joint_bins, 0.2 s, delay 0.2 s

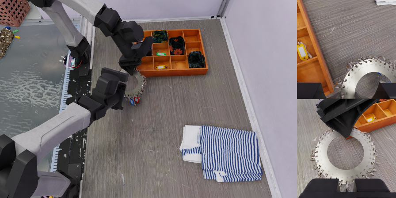R joints 56 86 53 -13 -7 -8, 198 18 86, 29 64 -71, 92 -40 1, 1. L joints -26 77 53 -36 6 -5, 254 158 91, 40 -32 -86, -42 -90 14, 26. Camera 291 -361 832, 3 45 -89, 100 -7 0

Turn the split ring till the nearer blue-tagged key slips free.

127 124 105 165 127 131 0 128 128 128 128 128 128 0
